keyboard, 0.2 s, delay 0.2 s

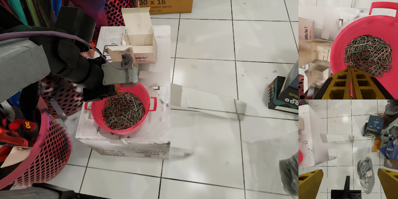R 303 238 164, 5 89 46, 99 1 -15, 94. L -130 435 264, 29 93 21, 12 18 -98, 0. Camera 547, -7 88 46, 100 8 0

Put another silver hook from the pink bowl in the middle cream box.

L> a1 w1 j1 x1
